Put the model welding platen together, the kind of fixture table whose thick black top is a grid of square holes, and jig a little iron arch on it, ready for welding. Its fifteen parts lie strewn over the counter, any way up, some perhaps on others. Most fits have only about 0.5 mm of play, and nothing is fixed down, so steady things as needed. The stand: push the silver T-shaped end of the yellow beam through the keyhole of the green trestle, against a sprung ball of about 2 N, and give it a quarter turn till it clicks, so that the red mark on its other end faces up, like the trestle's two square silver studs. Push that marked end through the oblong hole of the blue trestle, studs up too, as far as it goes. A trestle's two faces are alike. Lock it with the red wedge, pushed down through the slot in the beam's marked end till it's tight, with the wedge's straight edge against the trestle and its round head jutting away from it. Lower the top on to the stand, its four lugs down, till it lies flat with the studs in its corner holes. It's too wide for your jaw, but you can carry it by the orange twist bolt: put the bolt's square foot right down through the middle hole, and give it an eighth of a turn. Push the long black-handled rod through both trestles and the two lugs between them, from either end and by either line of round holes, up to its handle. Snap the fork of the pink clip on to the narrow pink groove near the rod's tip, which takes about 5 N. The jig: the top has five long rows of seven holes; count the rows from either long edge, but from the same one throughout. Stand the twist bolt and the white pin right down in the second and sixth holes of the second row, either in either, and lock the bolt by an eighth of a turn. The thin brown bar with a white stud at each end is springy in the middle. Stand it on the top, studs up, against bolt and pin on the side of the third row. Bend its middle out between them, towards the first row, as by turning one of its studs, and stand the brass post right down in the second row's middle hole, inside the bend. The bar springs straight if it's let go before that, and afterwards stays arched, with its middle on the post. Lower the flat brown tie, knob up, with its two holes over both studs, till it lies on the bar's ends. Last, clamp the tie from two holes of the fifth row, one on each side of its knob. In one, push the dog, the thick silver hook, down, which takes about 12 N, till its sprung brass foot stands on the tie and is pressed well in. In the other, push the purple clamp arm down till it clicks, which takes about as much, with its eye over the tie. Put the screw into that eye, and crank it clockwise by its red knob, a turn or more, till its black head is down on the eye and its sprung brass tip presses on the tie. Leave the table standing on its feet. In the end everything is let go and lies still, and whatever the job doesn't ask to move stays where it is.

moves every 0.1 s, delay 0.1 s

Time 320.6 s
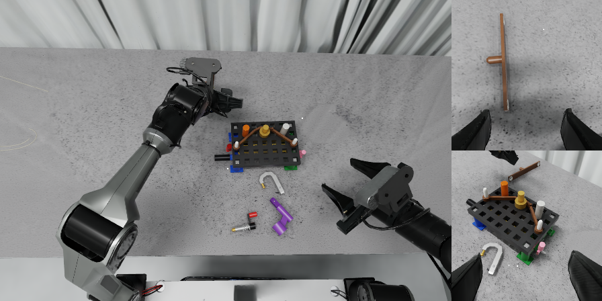C568 R555635291448547571577489563070 L489659354518576563598489486059

R508510500503507505500 L494509511501496497500
R509513501502508505500 L494510509501497497500
R508512502501507505500 L494511507500497498500
R507509504500506504500 L494510505499497499500
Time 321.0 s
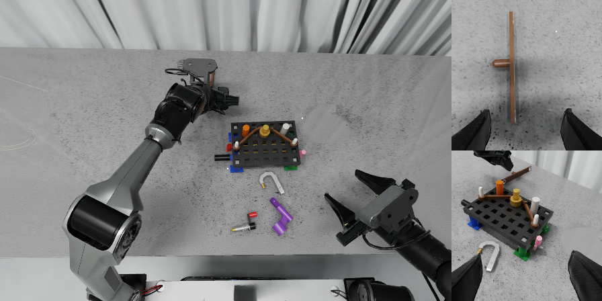C568 R556638288452541577581487558070 L488664357517575564598487489059

R506507505500505504500 L496506504
R505506507499504503500 L497502502
R505506507499504503500 L497501502
R505506508499504503500 L497501502500498498500
